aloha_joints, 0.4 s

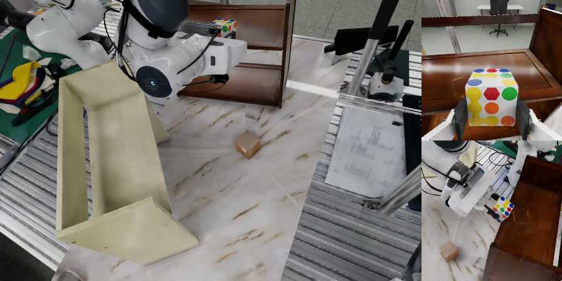R joints -22 10 8 -117 61 90 -86, 529 90 323, -5 93 -37, 100 6 -1, 55. Camera 857 -445 771, -38 40 -84, 88 45 -18
[-0.390, 0.178, 0.132, -2.044, 1.071, 1.564, -1.495, 0.65]

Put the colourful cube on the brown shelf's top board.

[-0.411, 0.234, 0.155, -2.112, 1.173, 1.385, -1.621, 0.18]
